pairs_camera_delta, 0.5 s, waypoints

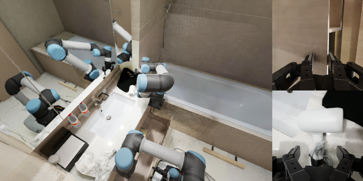R 27 -62 1373, -23 82 52, 7 -52 85, 70. L 187 801 1299, -77 3 63, -44 -75 -50, 29. Camera 1742, 0 -66 -75

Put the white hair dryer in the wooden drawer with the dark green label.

R: position x=+0 y=+0 z=-1 grip=-1 | L: position x=+3 y=+0 z=-2 rotation rx=-0.1 ry=+0.3 rz=-0.2 grip=+1
